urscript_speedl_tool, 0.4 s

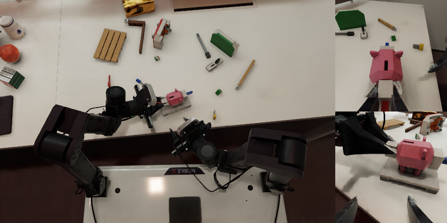R 37 856 241, -60 32 74, 78 -1 63, 60. L -23 835 326, 89 31 33, 35 -1 -94, 18. Camera 902, 0 95 33, 100 1 0

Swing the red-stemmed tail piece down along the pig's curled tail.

speedl(in_tool([0.000, 0.000, 0.000, 0.00, 0.00, 0.00]), a=5) # right
rq_move(76) # right
speedl(in_tool([-0.001, 0.000, 0.006, -0.01, 0.13, 0.00]), a=5) # left
rq_move(255) # left
